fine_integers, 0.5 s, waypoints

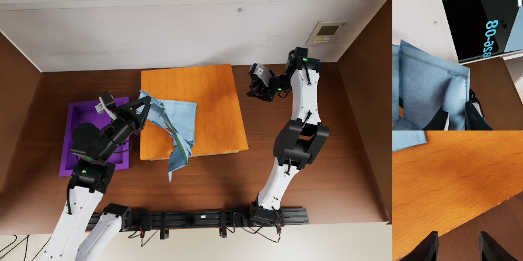R 451 -249 220, 28 64 -71, 91 -42 -1, 35. L 299 105 404, 78 -63 5, -17 -13 98, 13. Camera -33 -29 918, 42 0 -91, -3 -100 -1
45132,-24935,21958,-21710,-13819,-8758,3523,29880,10527,40415,14913,5326,8702,1309

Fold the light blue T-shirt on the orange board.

45132,-24933,21960,-21693,-13821,-8773,3511,29126,11064,38907,14902,5264,8684,0
